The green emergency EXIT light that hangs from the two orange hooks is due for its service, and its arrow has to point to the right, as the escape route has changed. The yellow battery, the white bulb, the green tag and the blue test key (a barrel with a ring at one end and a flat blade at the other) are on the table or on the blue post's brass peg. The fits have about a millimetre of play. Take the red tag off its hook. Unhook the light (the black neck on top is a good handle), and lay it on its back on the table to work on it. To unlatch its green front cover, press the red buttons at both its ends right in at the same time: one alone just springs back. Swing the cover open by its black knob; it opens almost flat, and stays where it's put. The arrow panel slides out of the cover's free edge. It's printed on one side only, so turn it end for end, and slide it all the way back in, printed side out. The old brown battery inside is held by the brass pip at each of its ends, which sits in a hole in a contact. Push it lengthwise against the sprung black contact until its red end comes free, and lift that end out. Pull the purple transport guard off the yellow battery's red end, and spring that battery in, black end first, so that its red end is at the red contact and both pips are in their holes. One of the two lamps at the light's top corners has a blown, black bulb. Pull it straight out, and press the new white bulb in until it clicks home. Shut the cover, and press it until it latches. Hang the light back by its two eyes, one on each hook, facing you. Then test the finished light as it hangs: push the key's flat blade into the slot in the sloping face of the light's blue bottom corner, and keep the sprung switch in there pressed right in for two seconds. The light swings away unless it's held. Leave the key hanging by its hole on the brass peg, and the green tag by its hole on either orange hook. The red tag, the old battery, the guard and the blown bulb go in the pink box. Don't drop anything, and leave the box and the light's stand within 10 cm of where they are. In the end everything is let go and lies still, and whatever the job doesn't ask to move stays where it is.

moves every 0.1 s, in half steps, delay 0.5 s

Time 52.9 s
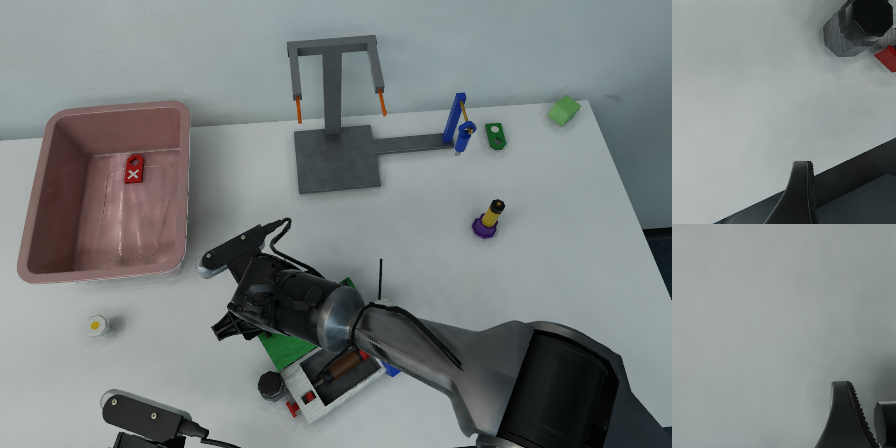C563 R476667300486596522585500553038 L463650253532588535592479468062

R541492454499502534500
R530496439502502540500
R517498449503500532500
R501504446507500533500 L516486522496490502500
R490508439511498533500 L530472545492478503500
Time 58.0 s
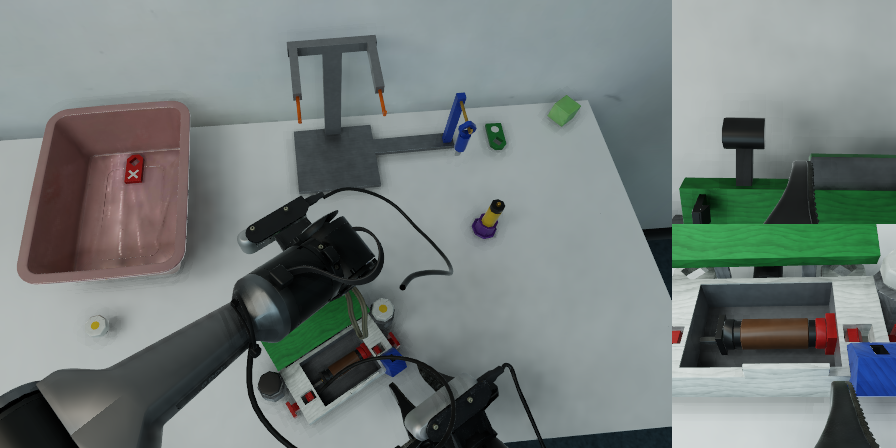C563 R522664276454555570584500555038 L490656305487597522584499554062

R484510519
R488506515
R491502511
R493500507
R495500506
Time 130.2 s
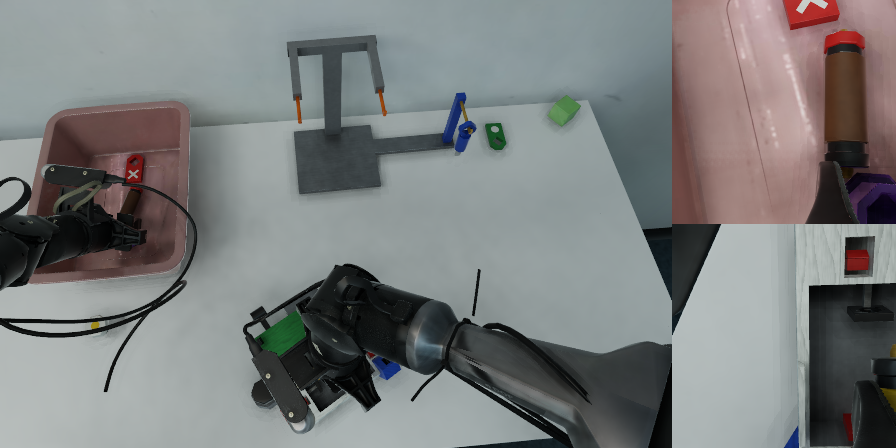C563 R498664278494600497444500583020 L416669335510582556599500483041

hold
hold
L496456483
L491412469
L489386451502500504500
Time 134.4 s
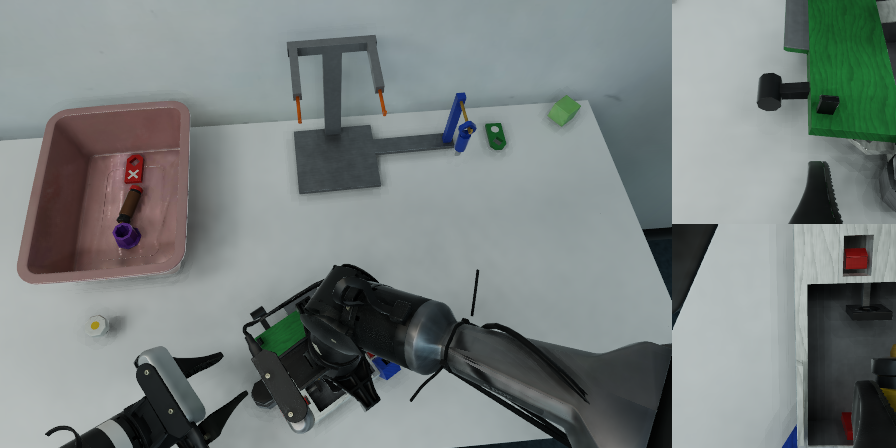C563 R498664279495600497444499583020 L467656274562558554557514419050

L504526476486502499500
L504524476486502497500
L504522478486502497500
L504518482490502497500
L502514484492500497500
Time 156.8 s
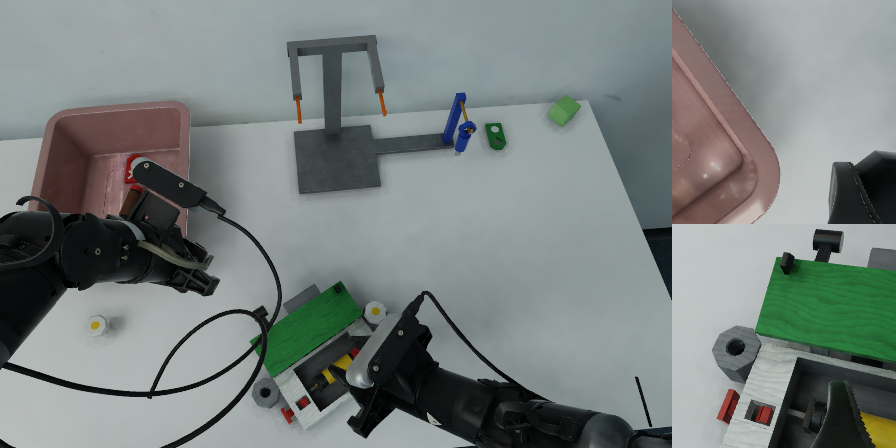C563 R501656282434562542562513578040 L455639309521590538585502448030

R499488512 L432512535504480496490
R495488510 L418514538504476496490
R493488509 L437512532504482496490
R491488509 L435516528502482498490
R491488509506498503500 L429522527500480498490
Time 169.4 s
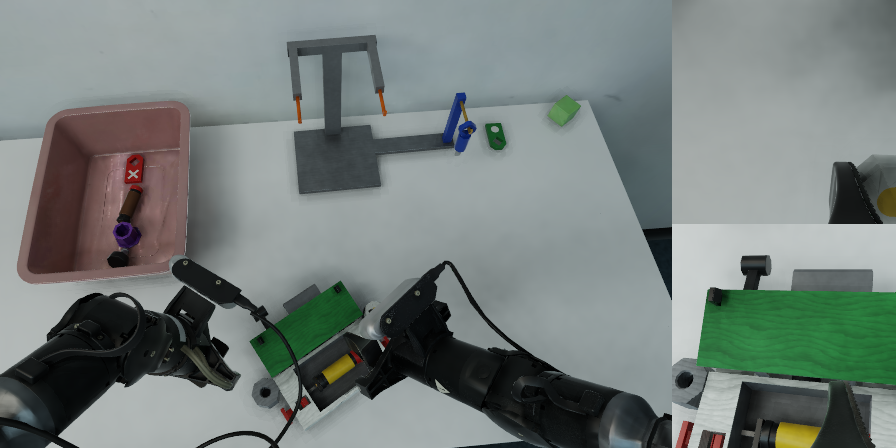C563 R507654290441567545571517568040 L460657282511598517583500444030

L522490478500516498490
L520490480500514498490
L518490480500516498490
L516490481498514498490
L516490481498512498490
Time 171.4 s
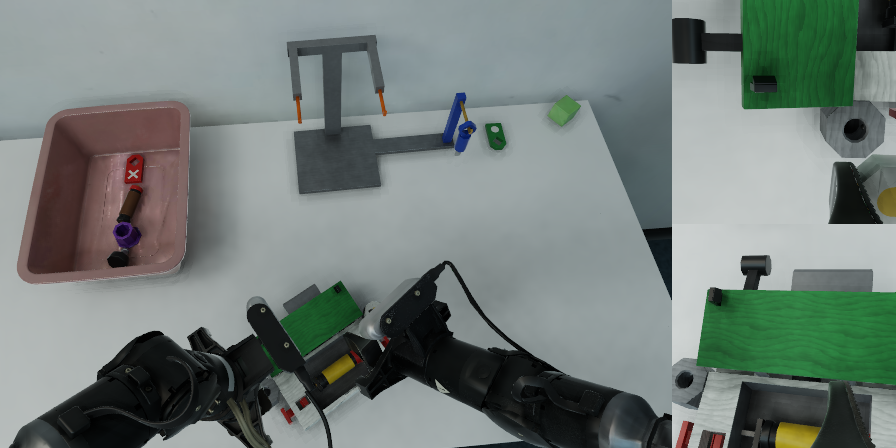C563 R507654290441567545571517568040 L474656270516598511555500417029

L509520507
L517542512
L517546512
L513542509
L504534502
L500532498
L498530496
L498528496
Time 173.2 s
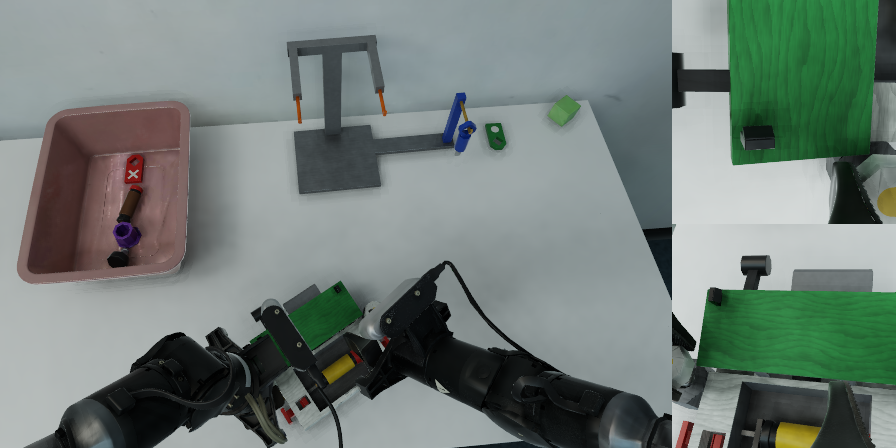C563 R507654290441567545571517568040 L477664272518598512555500416030

L475552471487500511490
L477550472487500511490
L477548474489500511490
L477548474489498511490
L477548474487498511490
L479548474487500511490
L477548474489500511490
L477548474489500511490
L479548474487498511490
L488520483493500505490
L497494494498500502490
L498492496498500504490
L502484500498500502490
L504492502
L502504504
L500512502
L500516502
L498522500
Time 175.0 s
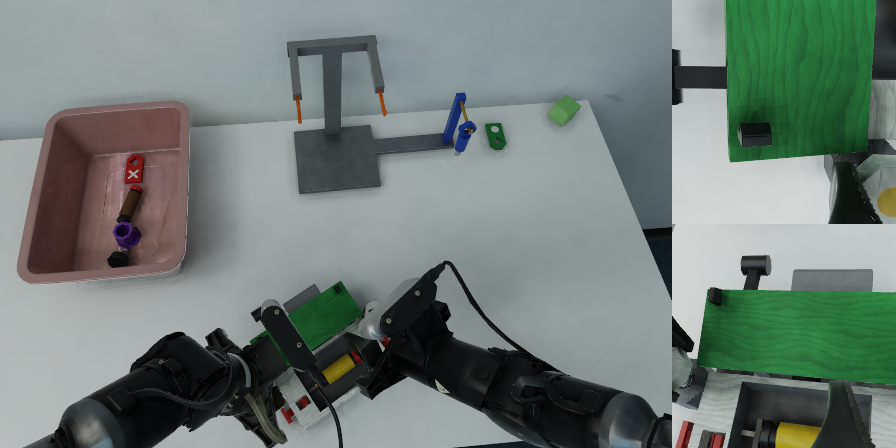C563 R507654290441567545571517568040 L477664271517598510555499416030

L496528498
L493534493
L491536491496498504490
L487538487493498505490
L485540484493498507490
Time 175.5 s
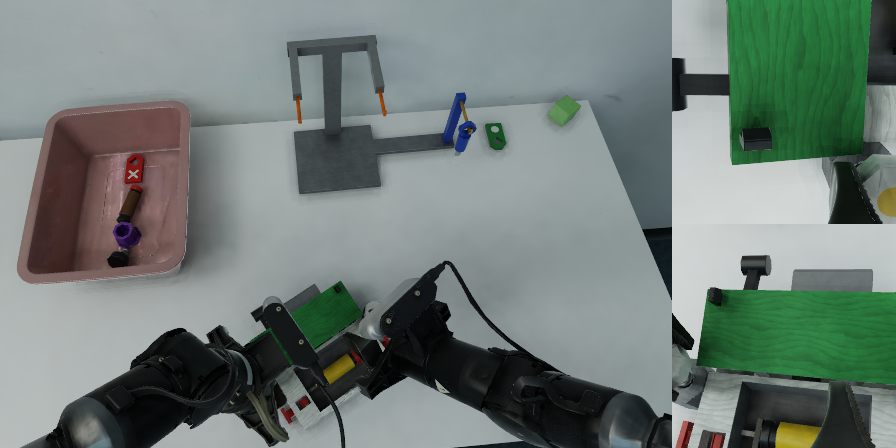C563 R507654290441567545571517568040 L478663272518598511555499416030

L482544480491498507490
L480548478489498509490
L476550476489500511490
L475554471487500511490
L475554471487500511490
L477550474487498511490
L477548474489498511490
L476548476489498511490
L477548474489498511490
L477548474489498511490
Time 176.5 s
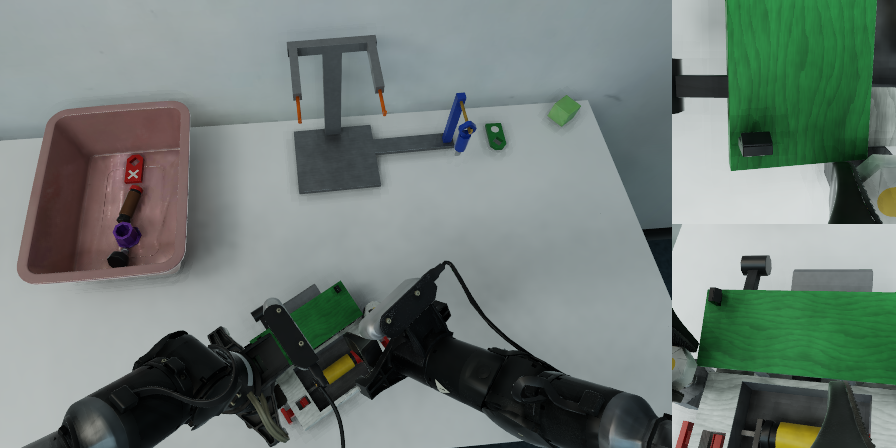C563 R507654290441567545571517568040 L478664272518598511555500416030

L477548474489498511490
L477548474489500511490
L477548474489500511490
L482520482493500505490
L487494491498498502490
L489492493498498502490
L490486495500498502490
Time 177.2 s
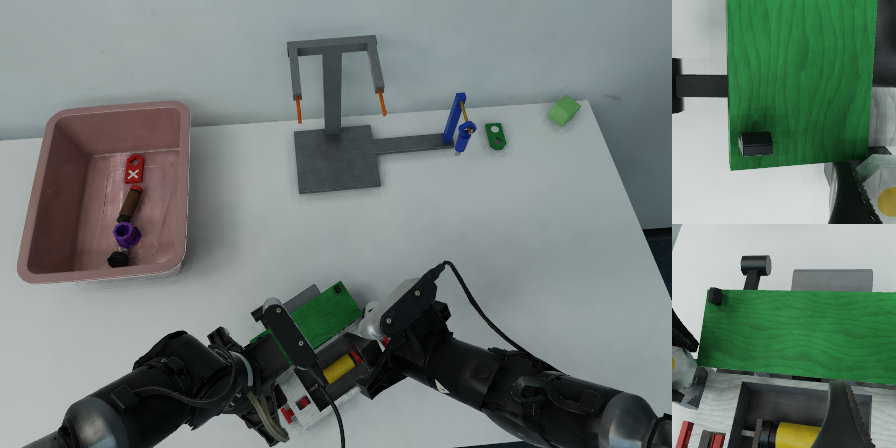C563 R507654290441567545571517568040 L478664272518598512555500417030

L492494497
L494506501
L496514502
L496518502
L494524501
L494528499
L490532495498500504490
L489536493495500506490
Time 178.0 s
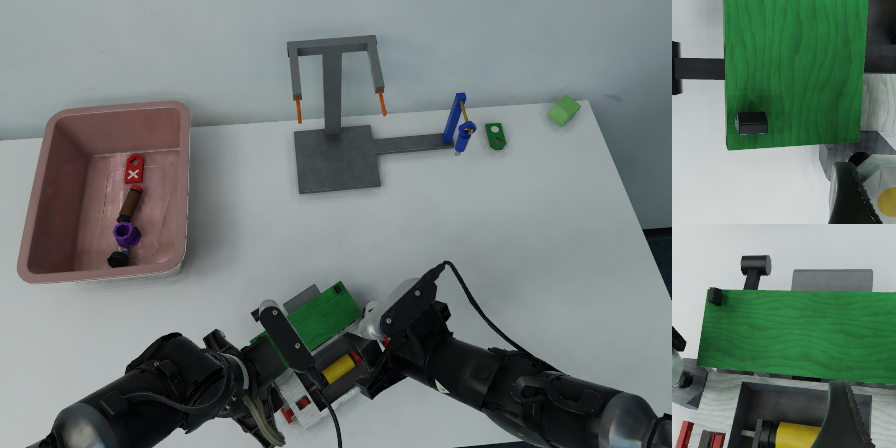C563 R507654290441567545571517568040 L477662271518598511555499417030

L485536488493500505490
L483538486491500507490
L482540482491500509490
L480534480491498509490
L478534478489498509490
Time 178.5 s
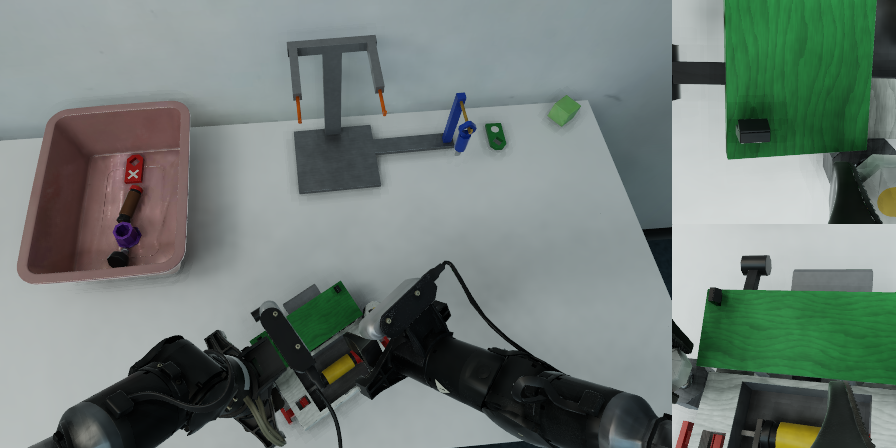C563 R507654290441567545571517568040 L477664271518598512556500417030

L475536473487500511490
L475536473489500511490
L475534473489500511490
L477534474489500511490
L475534473489500511490
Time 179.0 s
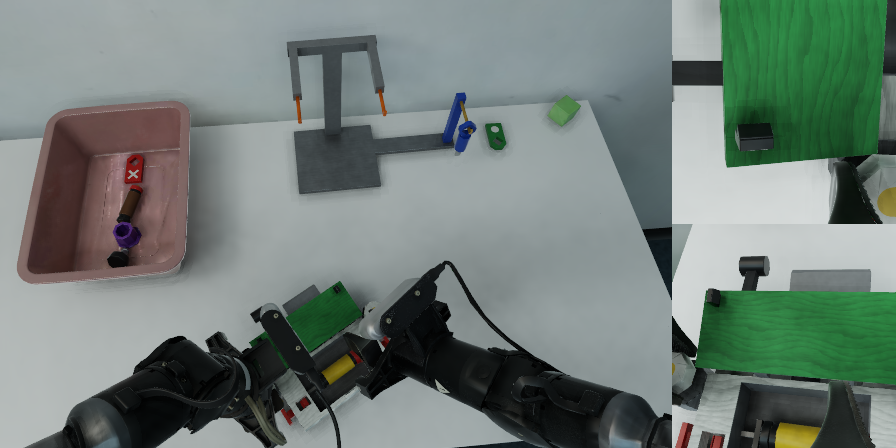C563 R507654290441567545571517568040 L477666271517598511555499417030

L475534473489500511490
L476532476489500509490
L478528478489500509490
L478526476489500509490
L478526476489500509490
L475530473487500511490
L471532469485500513490
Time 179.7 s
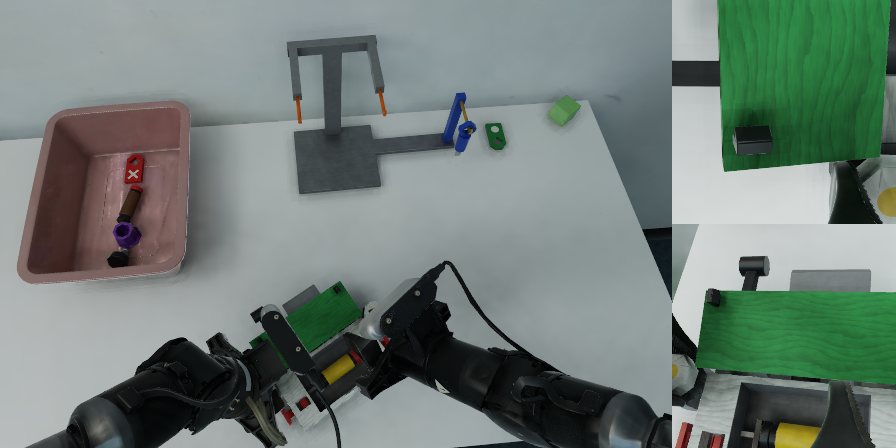C563 R507654290441567545571517568040 L477667271517598511555500417030

L469536465484500515490
L468536463482500514490
L469534467484500515490
L469534467485500513490
L469534467485500513490
L469534467484500515490
L469534467484500515490
L469534467485500513490
L469534467485500513490
L469534467485500513490
L480522478489500509490
L489512489495500506490
L496502498498498502490
L501494506502498498490
L500496504502500498514
L500498504502500498511
L500498504502500500507
L500498502
L500496504
L500496504
L500496504
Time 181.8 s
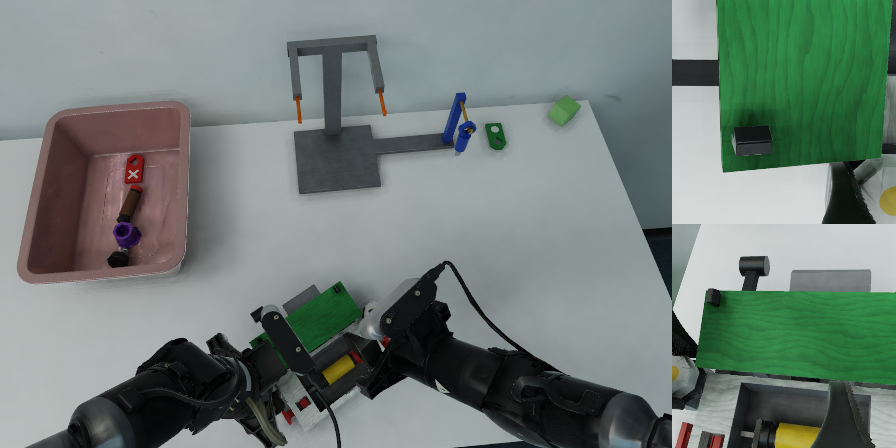C563 R507654290441567545571517568040 L477668271517598511555499417037

L500498504
L496468500500496498500
L492438497
L488418495500494500500
L480426494496482500500
L470442495494468499500
L466462495492458497500
L464474494492454497500
L466480495492452497500
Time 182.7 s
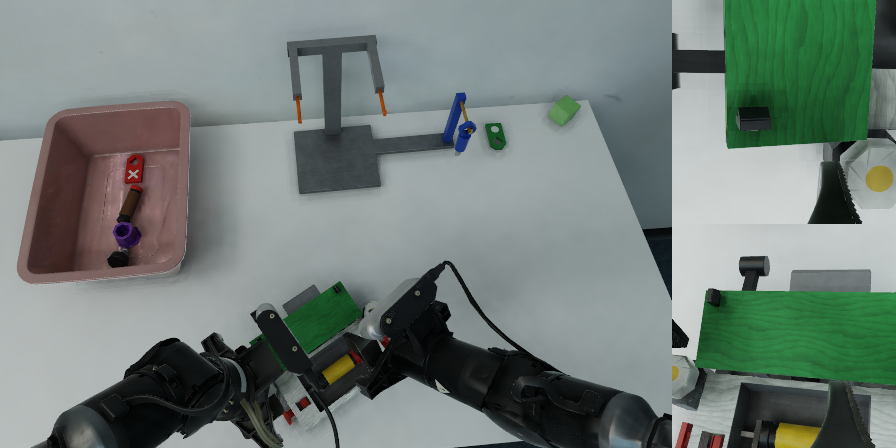C563 R507654290441567545571517568040 L476662270518598511556499417040

L465484490492452497500
R471500509491500493500 L465490488492454499500
R444502519483500484500 L465492488492458499500
R442502520482500482500 L473494491494466499500
R438502520480502478500 L473492489494466499500
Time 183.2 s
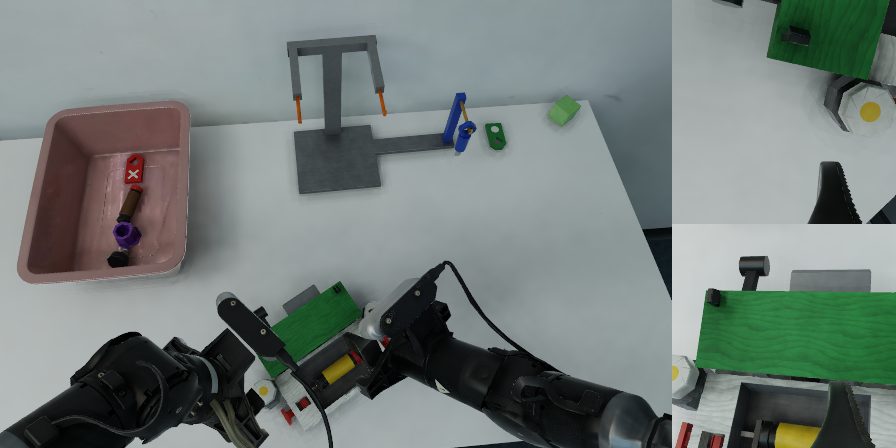C563 R507654290441567545571517568040 L471652269516598511574495433040

R432506519477504474500 L471492489494462499500
R448504515482504478500 L475494491496470500500
R451504511482506476500 L473494489496468500500
R451504509482506474500 L473494487494466499500
R459500508486506477500 L477494490496470500500
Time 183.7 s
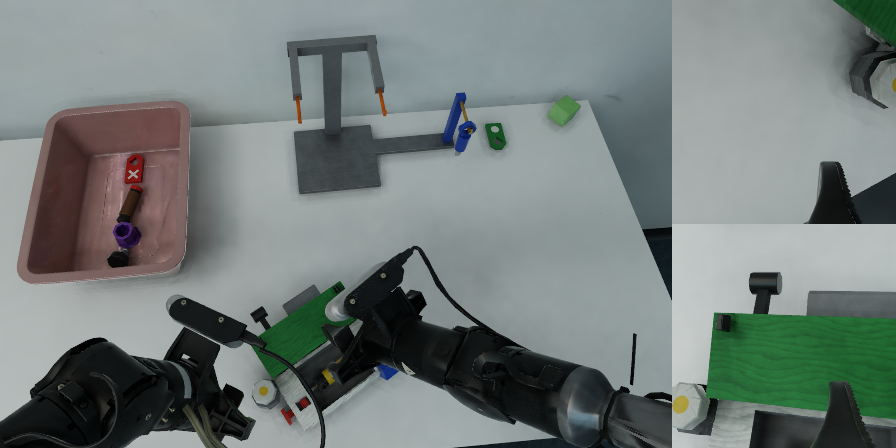C563 R499654293446574540572517567040 L465650267514598511590492457040

R466500503488506477500 L479496490496472500500
R470500501488506477500 L479496492496472502500
R472500501490506477500 L479496492496474502500
R482498500492506481500 L481496492496478500500
R486498499494506483500 L483498492498482500500
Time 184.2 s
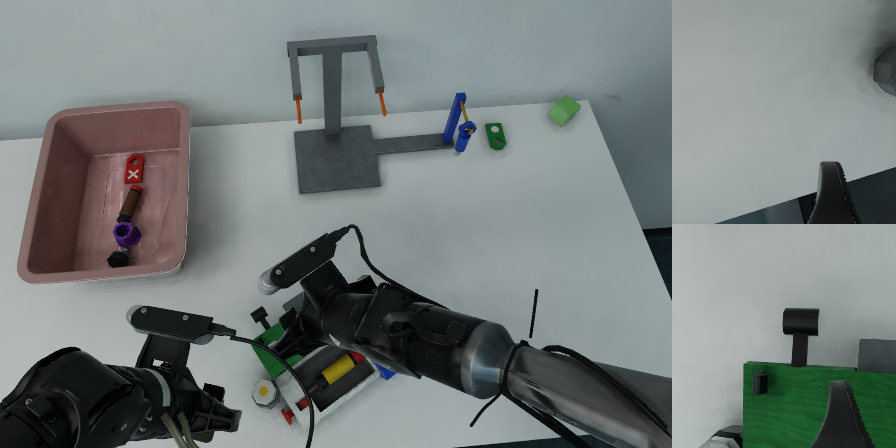C563 R487656295459586531577514563040 L460648265512599511597490479040

R488496499495506485500 L485498492498482500500
R488496499495506485500 L487498493498482500500
R490496499495506485500 L487498493498484500500
R490496499496506483500 L487498493496484502500
R492496499495506485500 L487500493496484502500
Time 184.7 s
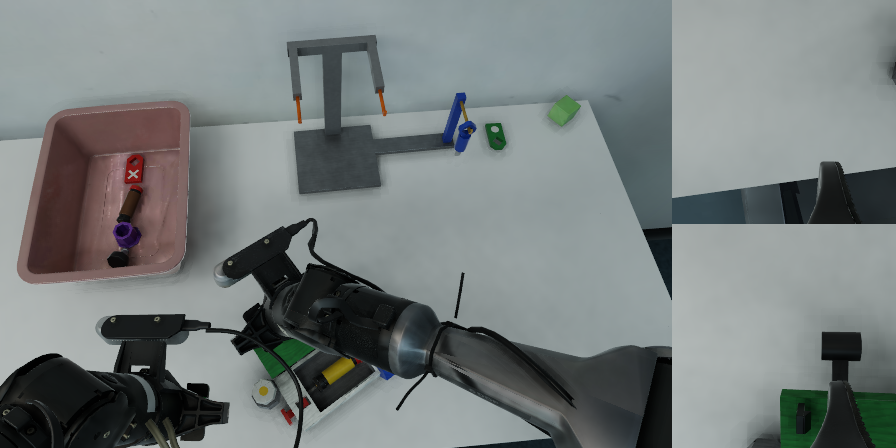C563 R480657295472593525580508559040 L457647264511599511599490496040

R498494500499506490500 L488500495498490502500
R502494500501504494500 L492500499
R504494502 L494500499
R504494504 L496500500
R506494505 L496500500
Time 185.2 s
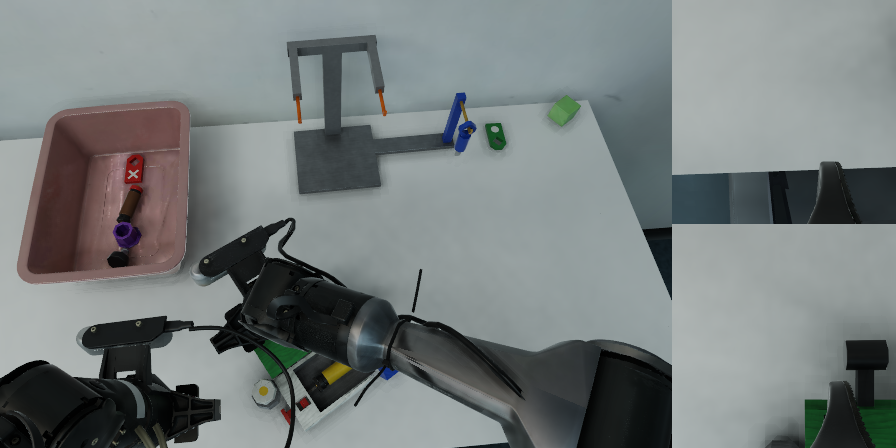C563 R476657294481596522582503557040 L455647263510599511599489508040

R504492504 L496500500
R504494504 L496500500
R502496502
hold
hold
hold
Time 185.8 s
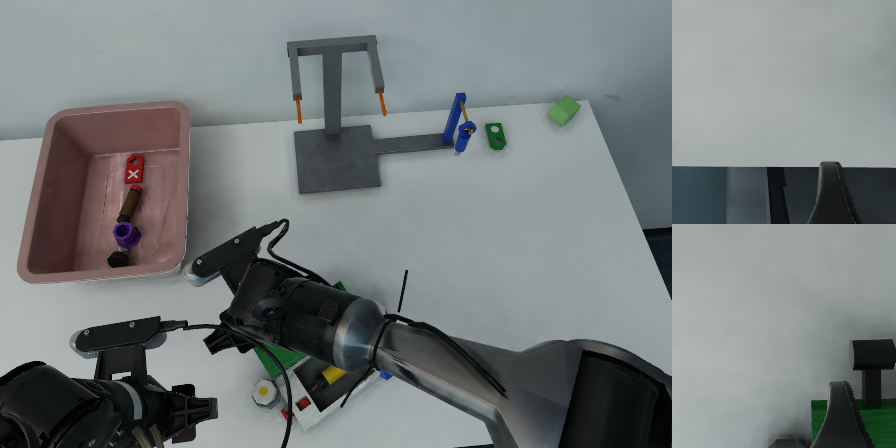C563 R476657294484596522583501555040 L454646263509599511599490511040

R493514505
R487526511500498500500
R485530513
R485528513
R485524511
R487520511502496504500
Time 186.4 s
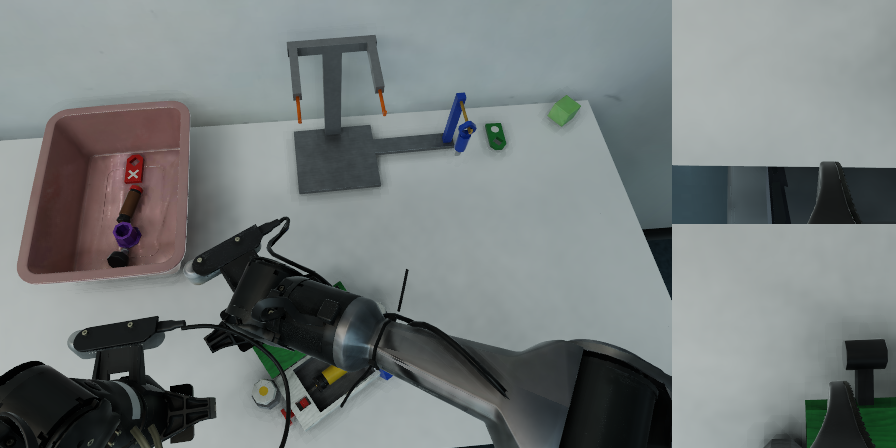C563 R476657294485596522584500555040 L454646263509599511599490511040

R489512509
R491512511
R493514511
R493516511
R493516511
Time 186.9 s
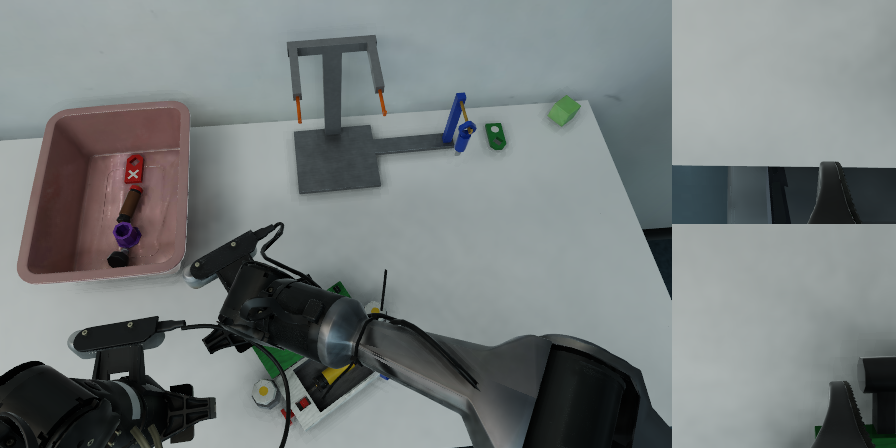C563 R475662295486597521583500555040 L454646263509599511599490511040

R495512510
R497508510
R497504510
R499504508
R499502508
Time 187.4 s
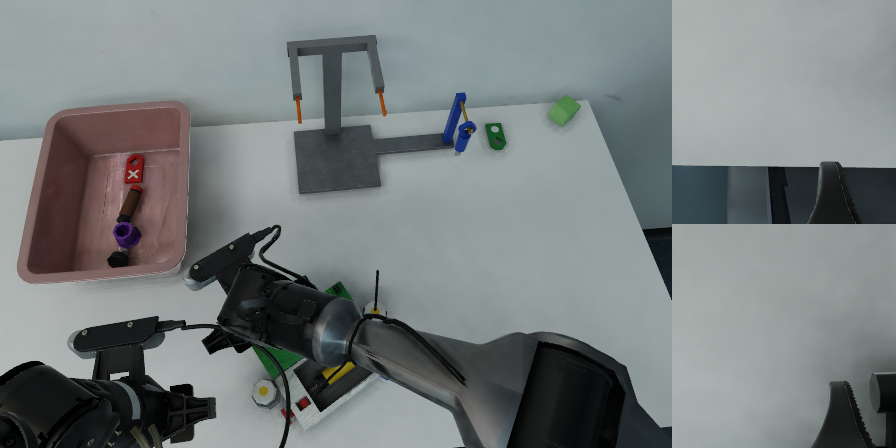C563 R474665295486597521583500556040 L454646263509599511599490511040

R499502508
R499504506500500500473
R500504502500500500473
R500502500500500500486
R500500500500500500494
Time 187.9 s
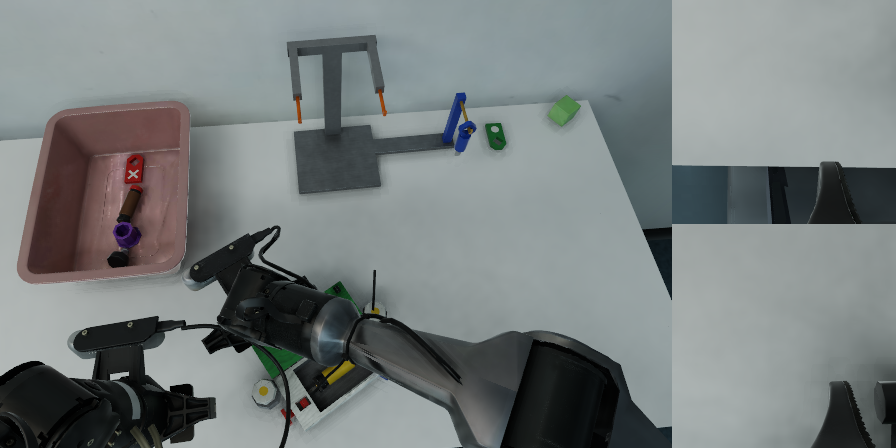C563 R473666296485597522583500556040 L454646263509599511599490511040

R500500500500500500494
R500500500500500500494
R500500500500500500504
hold
hold
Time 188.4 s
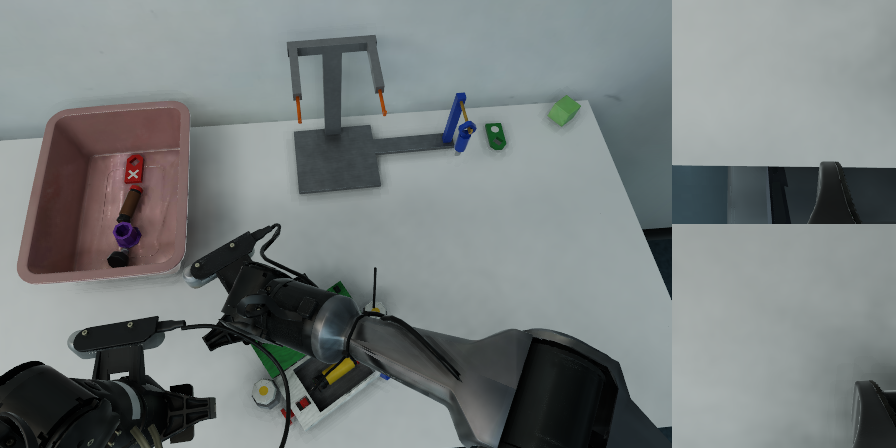C563 R473666297485596522583500556020 L454646263509599511599490511040

hold
R505478490 L491500493
R510454481 L481500486
R517440470 L483500486
R526430460 L493502491
R533436453
R537446447
R542458444
R544466438
R547480436
R549490435
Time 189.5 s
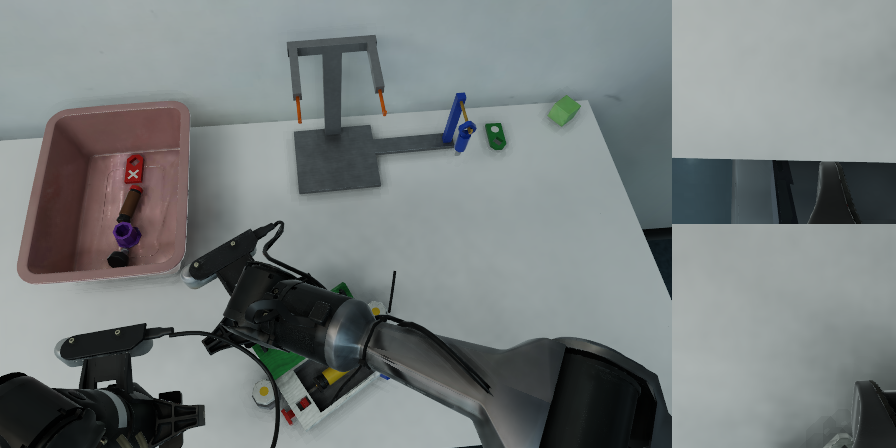C563 R475658294484596522582501557020 L451647261508599511599490512040

R549504435
R547516436
R544530440
R542540442
R537550447
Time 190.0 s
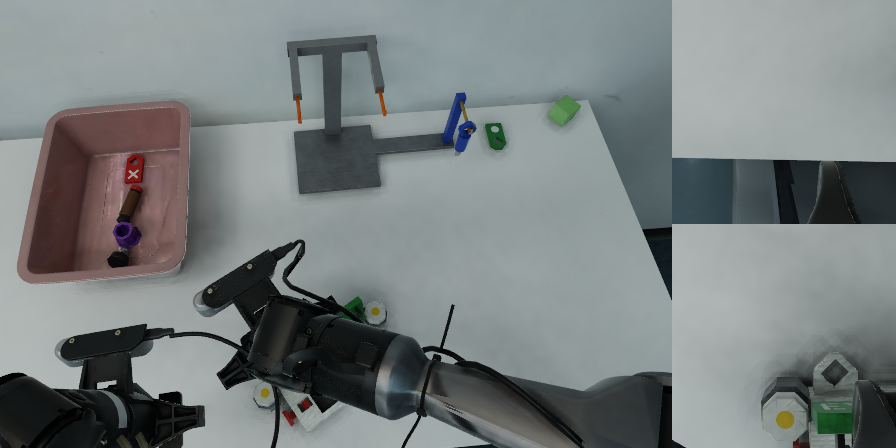C563 R483651283483596523582500558020 L451647261508599511599491511040

R533558455496502498500
R522562464
R514554477
R507542487
R505536492
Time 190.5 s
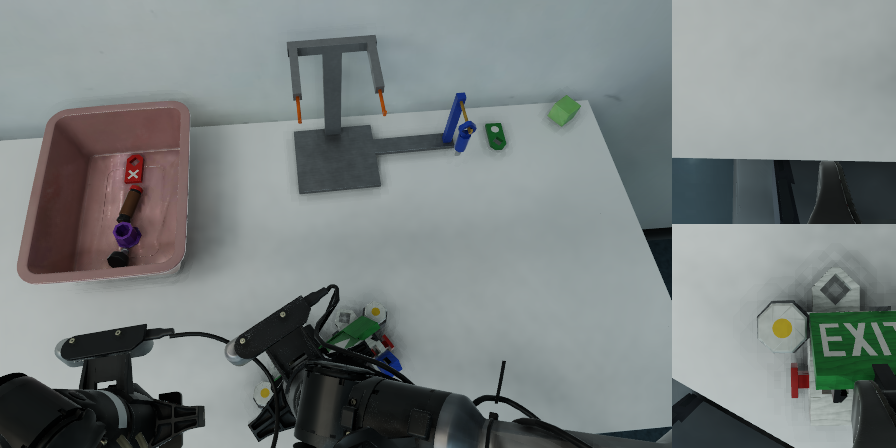C563 R491654271484596523582500557020 L451647261508599511599491511040

R503532494
R502528496
R500518496
R502516496500500498500
R506518497
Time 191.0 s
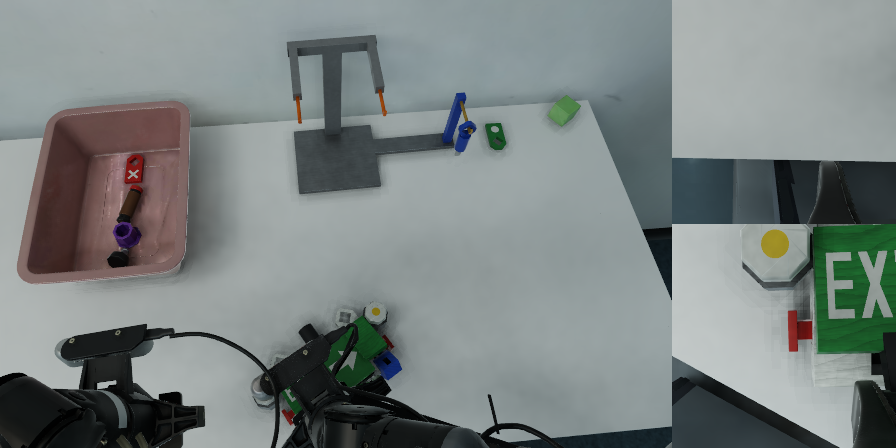C563 R496665264485597521582500557020 L451647261508599511599491511040

R506520497500500496500
R511522495
R513524495499500494500
R513522495499500492500
R513516495499502492500
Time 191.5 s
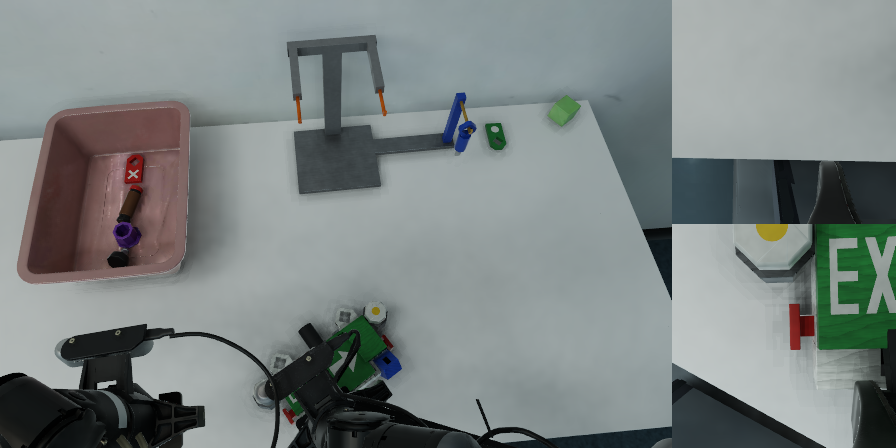C563 R496668264485596521582500557020 L451647261508599511599491511040

R513516495499502494500
R513516495499502494500
R513516495499500492500
R513516495499500492500
R513516495499500494500
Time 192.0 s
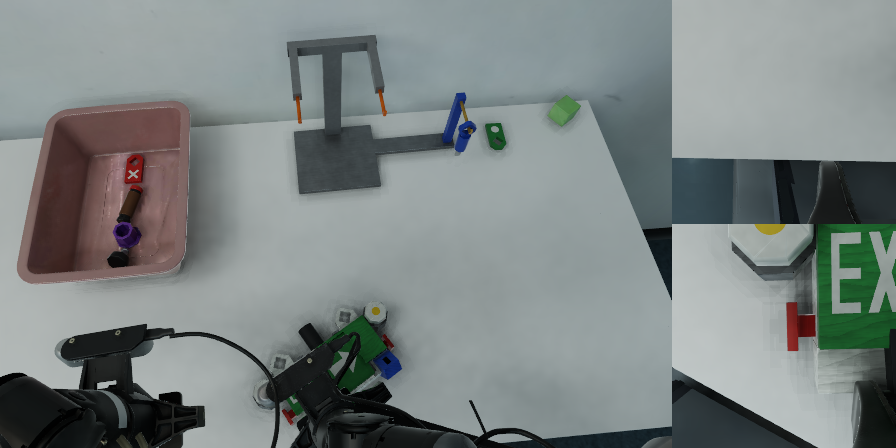C563 R496670264485596522582500557020 L451647261508599511599491511040

R513516495499502494500
R513516495499502494500
R504506498500500498500
R496498500502500500500
R496498500502500500519
R498500500500500500519
R498500500500500500511
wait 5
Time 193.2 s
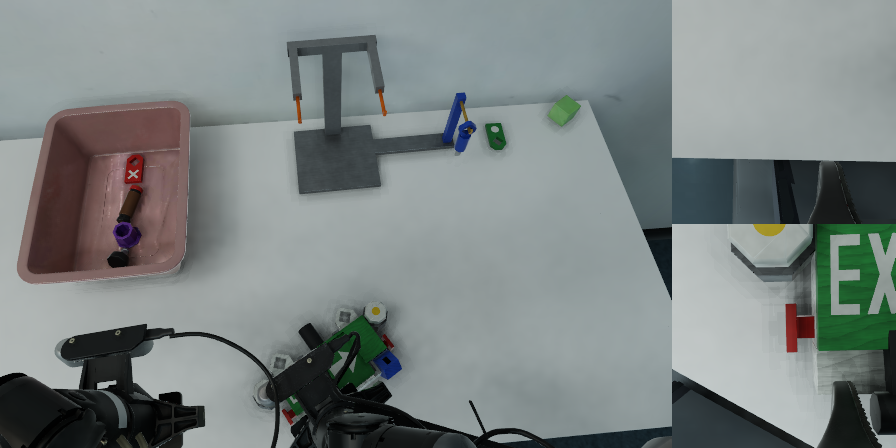C563 R496670264485596522582500557037 L451647261508599511599491511040

R508470501
R520442502502504500500
R526422505
R539440530506508501500
R547464555508510501500
R553482572510512501500
R545492555508508501500
R541492556510506501500 L519506516498492498500
R542492562510506503500 L539512532496486498500
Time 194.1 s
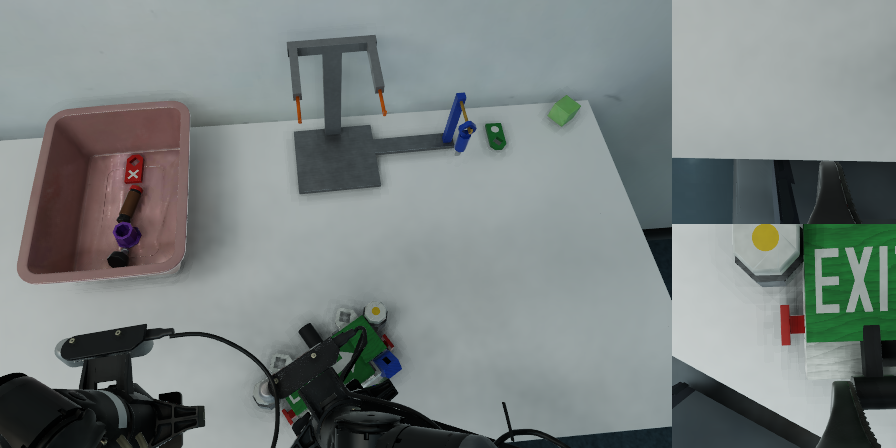C563 R498662265484596523583501556038 L451647261508599511599491511040

R547490575512508503500 L556518546496480498500
R539492556510506503500 L550512543498484498500
R539490556510506503500 L552512545498482498500
R542490562512506503500 L554514548498482498500
R547490573512508503500 L561518554498478498500
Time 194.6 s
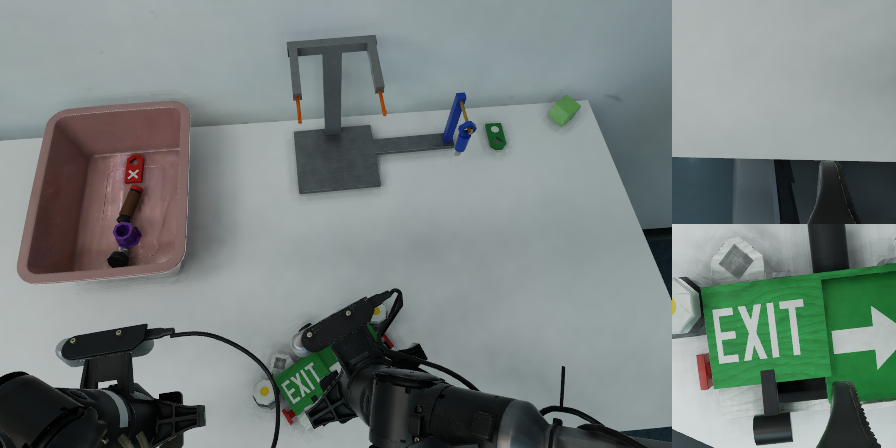C563 R506659277485594529588499548038 L451647261508599509599491513040

R537492556510506503500 L550512543500484498500
R537492554510506503500 L550512543498484498500
R540490560510506503500 L554514546498482498500
R547490573512508503500 L561518552496478498500
R537492554510506501500 L548514539498484498500
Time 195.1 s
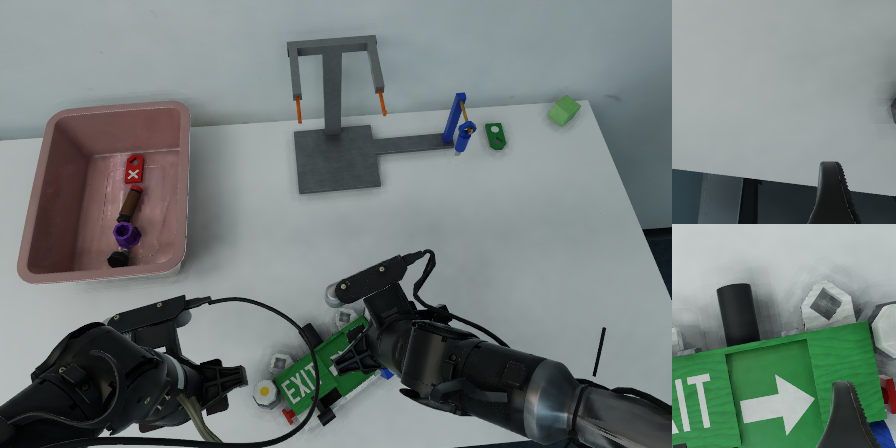C563 R514658291485592536591498542038 L461651269507600506596492525040

R535490556510506501500 L550514539498484498500
R538490564512506501500 L554516542496482498500
R543490575512508503500 L563518549496478498500
R530492557510506503500 L549514535496482498500
R530492559510506503500 L547514533494482497500
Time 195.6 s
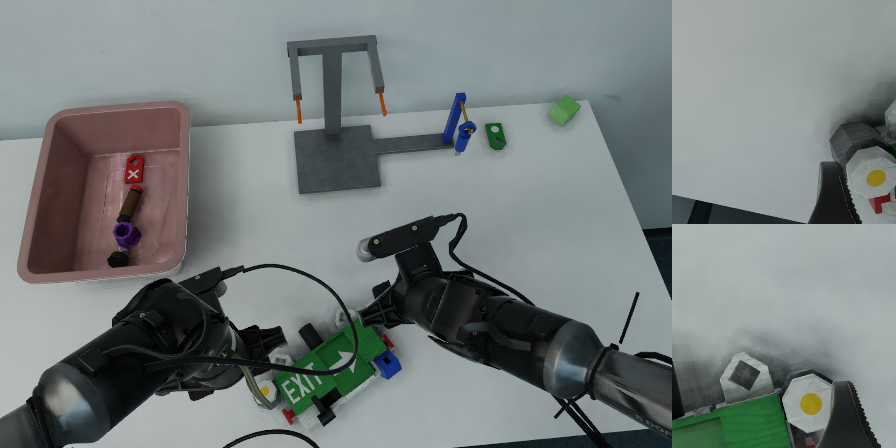C563 R522656304485589543594499535038 L471654277506600504593493537040

R534490566512506503500 L551516535494482499500
R542488579512508501500 L560520542494478499500
R530490559510506501500 L547516531494484499500
R532490559510506501500 L529508515496490500500
R536490564512506503500 L514502503
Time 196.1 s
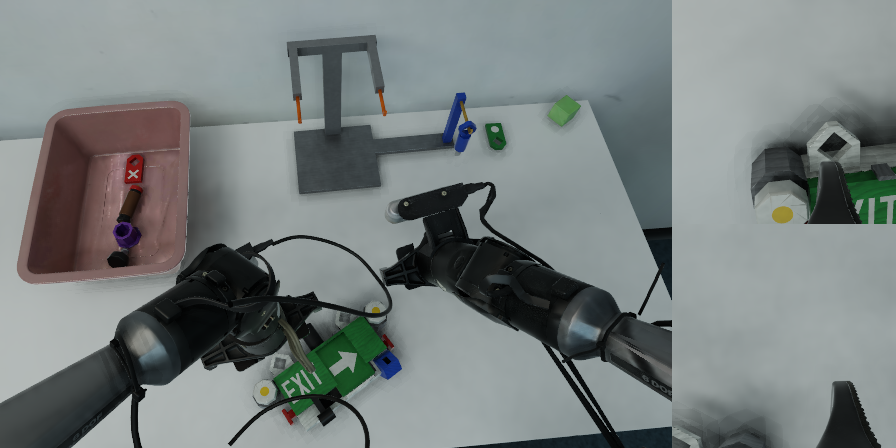C563 R529655316487586549596498529038 L480658286507600504588492548040

R543488577512508503500 L508502499
R530490557510506503500 L506502499
R530490557510508503500 L506502501
R534490564510508505500 L506500501
R539488572512510505500 L504500500
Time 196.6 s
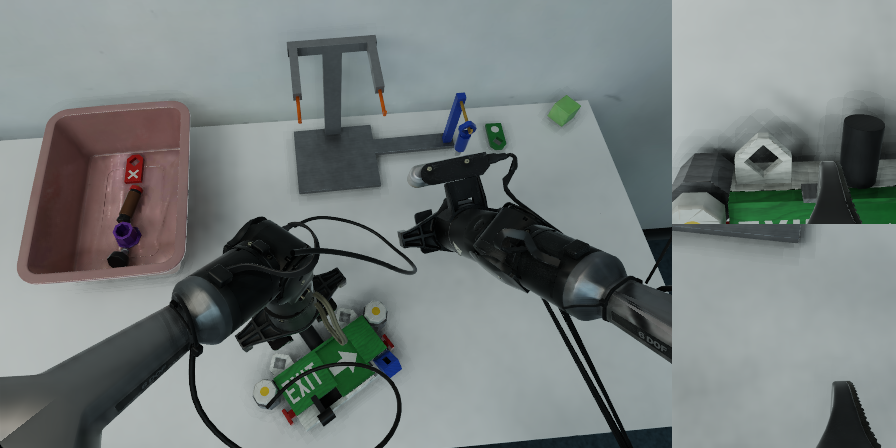C563 R536654329489583555598499522038 L488661292507600501582494556040

R530488557510508503500
R525490549510506503500
R524490545508506503500
R524490543508504503500
R521490536506504503500
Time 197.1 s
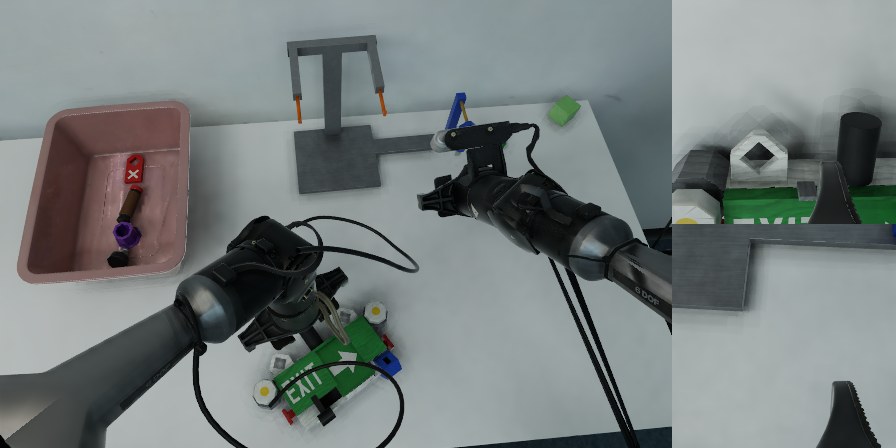C563 R544653342491579560599499516038 L489661292507600501582494557040

R515492530506504503500
R512492523506504503500
R510492521506502503500
R510492521
R510492521504502502500
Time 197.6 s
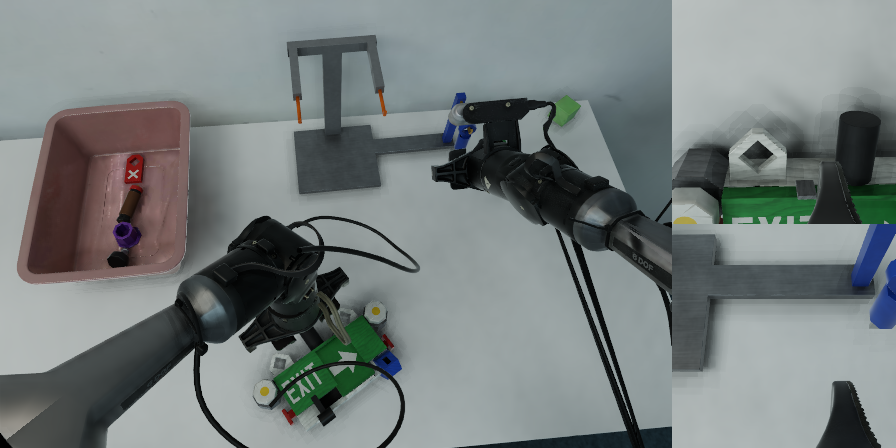C563 R550652352493576564599500511038 L489661292507600501582494557040

R510492519504504502500
R507492515
R505494509
R504494504
R504494504
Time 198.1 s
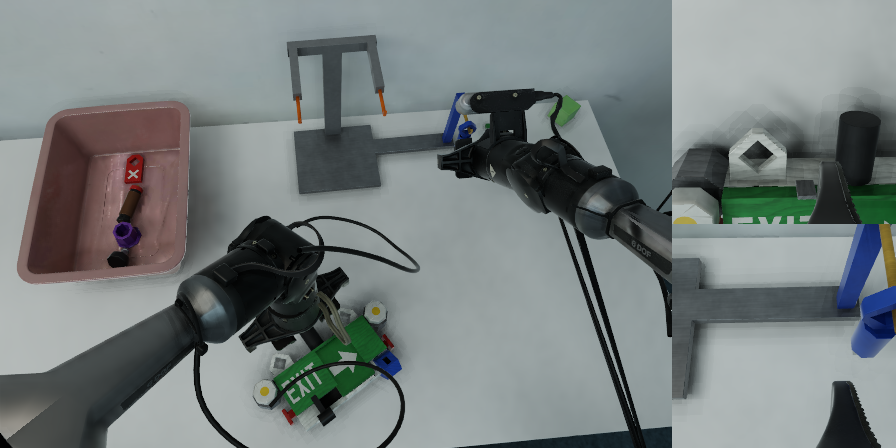C563 R552652356494575566600500510038 L489661292507600501582494557040

R504496504
R504496504
R504496502
R502496502
R500496502
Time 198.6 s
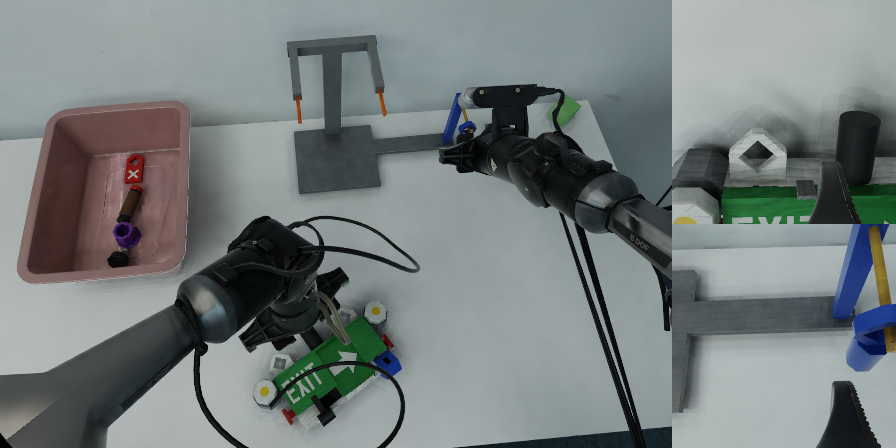C563 R553651358494574567600501508038 L489661292507600501582494557040

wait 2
R496516518 L504526496
R492534535 L509550493
R492542541500498500500 L509562491
R494542538 L509560495
R497534532 L506550497
R497530528 L504544498
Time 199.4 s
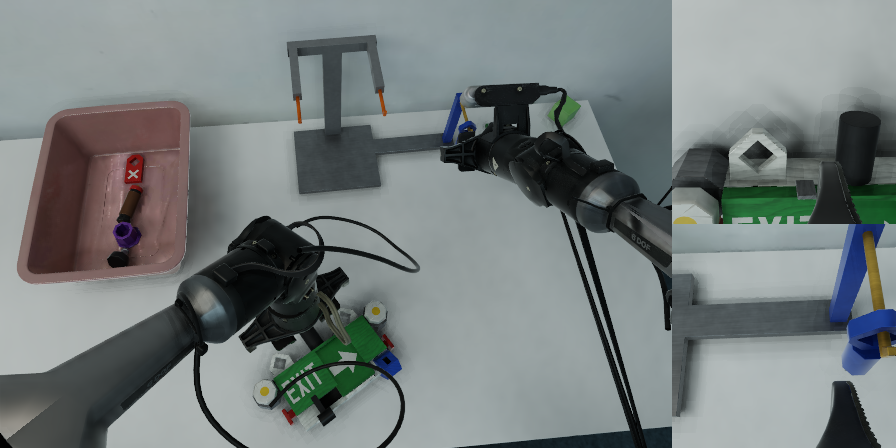C563 R553651359494574567600501508038 L489661292507600501582494557040

R498520516 L502530500
R499510506 L502518500
L500508498
L500504498
L500504498
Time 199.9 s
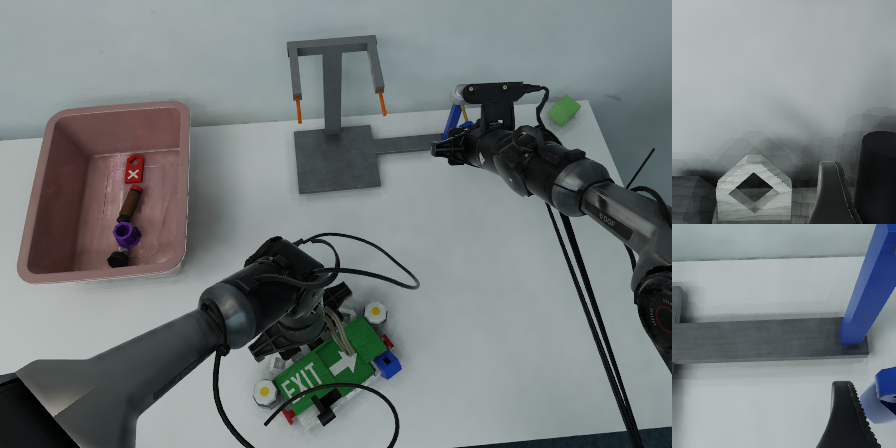C563 R552659366493574567600502508038 L490671291506600500582495557040

hold
R500502500500500500470 L500502498500502500460
R500502500500500500470 L500502498500502500460
R500502500500500500483 L500500500500502500475
R500502500500500500491 L498500500500502500479
R500502500500500500491 L498502498500502500479
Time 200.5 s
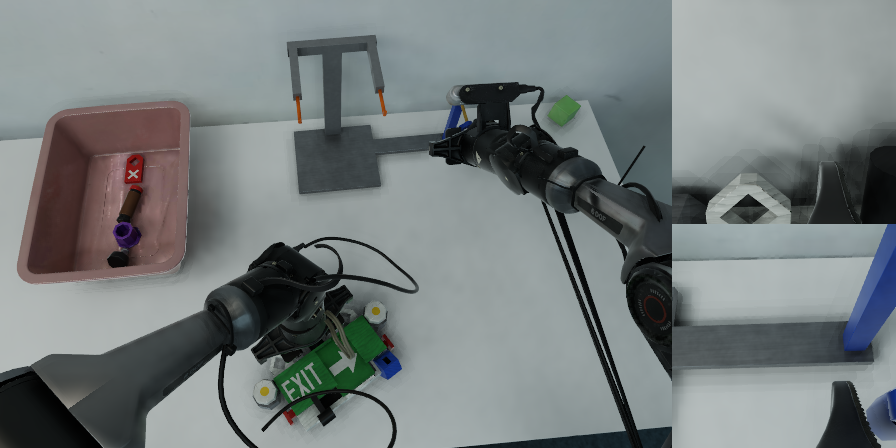C563 R552660368493574567600501509038 L490674291506600500582495557040

R500502500500500500491 L498500500500500500479
R500492500 L498500500
R500484498
R500484498
R502488498
